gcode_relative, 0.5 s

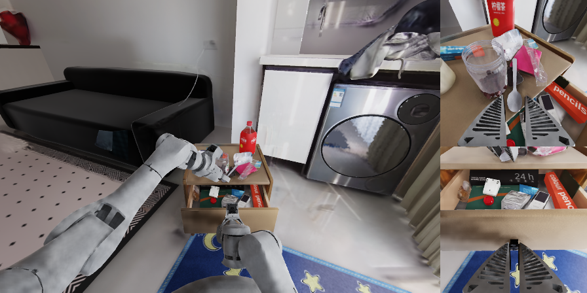R 511 -10 220, 67 0 -75, 0 -100 0, 16. L 699 13 326, 53 -42 -74, -62 -79 0, 40. Base. Camera 37 24 879, 87 1 -50, 1 -100 0

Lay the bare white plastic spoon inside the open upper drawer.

T1 G91 G1 X0.0 Y0.0 Z0.0 A0.0 B0.0 C0.0 S5.3
T2 G91 G1 X1.4 Y-0.7 Z-1.3 A0.1 B-0.3 C0.0 S40.8
